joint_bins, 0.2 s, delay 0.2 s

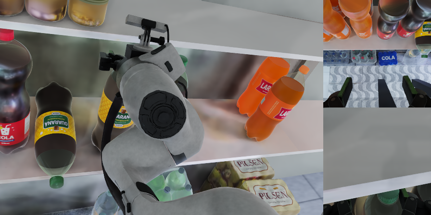R joints -57 -65 95 -135 37 179 40, 567 -31 324, 92 -15 -37, -16 -99 1, 68. L joints 6 -63 7 -161 1 126 10, 345 409 400, 46 0 -89, 2 -100 1, 85. Camera 3 204 718, 63 -44 -64, -31 -90 31

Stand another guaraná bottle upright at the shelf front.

152 126 117 120 128 108 130 203 128 128 128 128 128 128 128 253
